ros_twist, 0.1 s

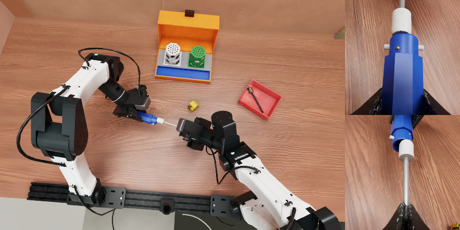R 247 -32 103, 37 76 -54, 93 -25 28, 5. L 284 114 92, -36 -62 -70, -93 24 26, 32. Camera 56 -8 814, 32 2 -95, 7 -100 1

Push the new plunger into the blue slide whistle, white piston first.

right_twist: {linear: {x: 0.006, y: 0.027, z: -0.001}, angular: {x: 0.00, y: 0.00, z: 0.00}}
right_gripper: {position: 0.000}
left_twist: {linear: {x: 0.000, y: 0.000, z: 0.000}, angular: {x: 0.00, y: 0.00, z: 0.00}}
left_gripper: {position: 0.000}
